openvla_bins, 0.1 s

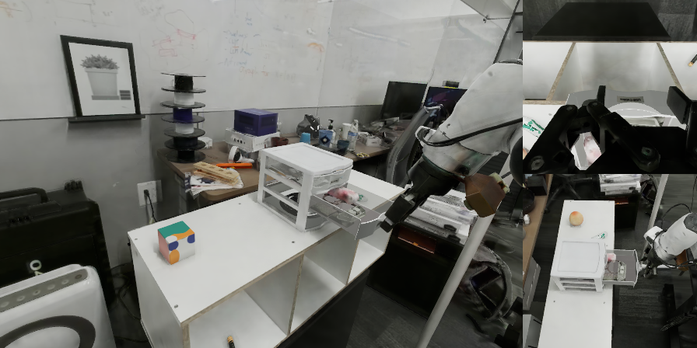R 291 106 563, -25 76 60, -77 22 -60, 70. Camera 396, 8 -92 -39

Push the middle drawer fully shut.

122 125 135 132 127 131 203
